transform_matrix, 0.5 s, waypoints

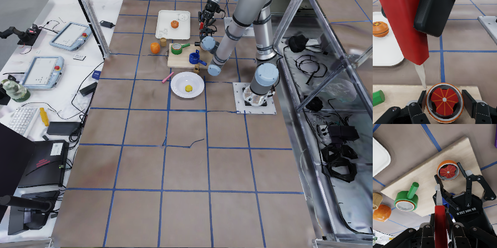R 339 -89 172, 35 49 -80, -83 56 -2, 18. L 317 -81 48, 1 -77 -64, -100 -1 0, 58. Camera 462 1122 1000, -2 -48 -88, -100 -1 3
right matrix: -0.441 -0.827 0.349 0.339 -0.664 0.562 0.492 -0.089 -0.603 -0.015 -0.797 0.172; gripper: 0.018
left matrix: 0.007 -1.000 0.006 0.317 -0.642 -0.009 -0.766 -0.081 0.766 0.001 -0.642 0.048; gripper: 0.058

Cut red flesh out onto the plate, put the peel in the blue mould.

right matrix: -0.440 -0.827 0.350 0.354 -0.664 0.562 0.493 -0.113 -0.605 -0.015 -0.796 0.197; gripper: 0.000
left matrix: 0.007 -1.000 0.006 0.317 -0.643 -0.010 -0.766 -0.081 0.766 0.001 -0.643 0.048; gripper: 0.018
